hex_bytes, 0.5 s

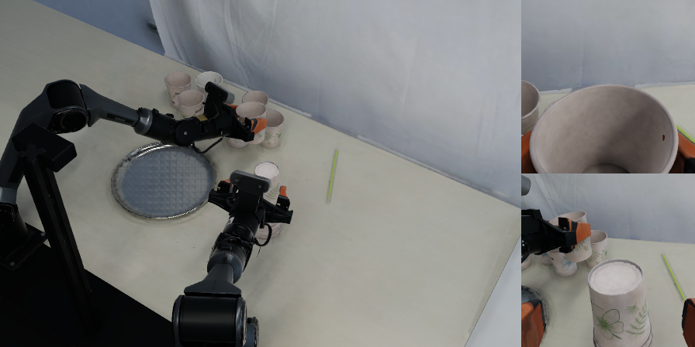R -3 998 912, 21 26 94, 96 12 -25, 91. L -21 1065 1198, 75 31 59, 65 -13 -75, 68. Camera 1215, 0 72 69, 100 0 0

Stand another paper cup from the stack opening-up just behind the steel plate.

7D98148097FA7E270C13F7D88028128397DD8E664A
